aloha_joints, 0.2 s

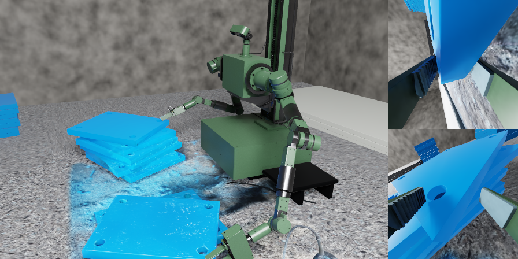R joints 70 -81 -74 -126 26 40 7, 397 -394 245, 93 1 -37, -11 -94 -31, 86. L joints 27 25 52 -49 88 49 -120, 536 813 80, 93 2 -36, -36 0 -93, 48. Camera 938 1742 965, -32 -88 -34, -94 34 0
[0.464, 0.441, 0.905, -0.863, 1.541, 0.864, -2.089, 0.56, 1.216, -1.419, -1.296, -2.201, 0.454, 0.702, 0.124, 1.00]

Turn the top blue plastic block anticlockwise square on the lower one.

[0.484, 0.444, 0.892, -0.859, 1.516, 0.894, -2.071, 0.04, 1.216, -1.419, -1.296, -2.201, 0.454, 0.702, 0.124, 1.00]
